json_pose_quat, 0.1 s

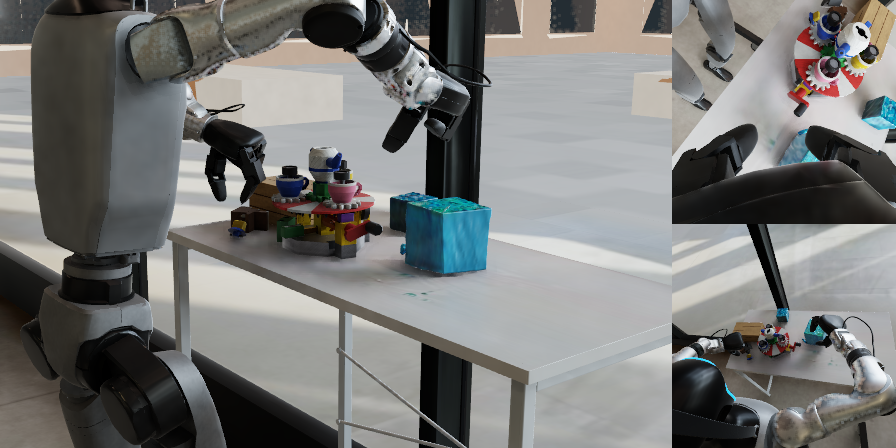R 321 -172 199, -5 63 -77, 86 42 29, 40, tips -27 54 126, -27 101 119, -53 38 50. L 305 183 65, -12 -1 -99, 26 -97 -2, 36, tips 22 60 122, 25 101 125, 50 39 48. Camera -589 -1060 372, 65 72 -22, 74 -67 1
{"right": {"position": [0.321, -0.172, 0.199], "rotation": [0.188, -0.459, -0.822, -0.279], "gripper": 0.040, "thumb": [-0.027, 0.054, 0.126], "index": [-0.027, 0.101, 0.119], "middle": [-0.053, 0.038, 0.050]}, "left": {"position": [0.305, 0.183, 0.065], "rotation": [0.000, -0.989, -0.132, 0.060], "gripper": 0.036, "thumb": [0.022, 0.060, 0.122], "index": [0.025, 0.101, 0.125], "middle": [0.050, 0.039, 0.048]}}

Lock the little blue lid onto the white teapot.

{"right": {"rotation": [0.188, -0.458, -0.823, -0.279], "gripper": 0.045, "index": [-0.027, 0.100, 0.119]}, "left": {"position": [0.310, 0.177, 0.051], "rotation": [-0.040, -0.985, -0.158, 0.053], "gripper": 0.043}}
